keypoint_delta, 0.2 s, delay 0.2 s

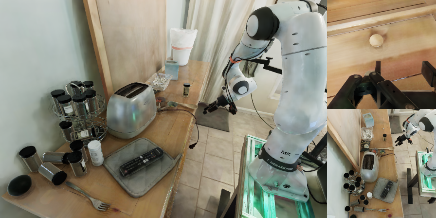R 316 594 909, -71 70 8, -34 -24 -91, 65. Camera 795, 3 54 84, 100 -5 0

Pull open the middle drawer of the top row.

R498525516492495498500500504
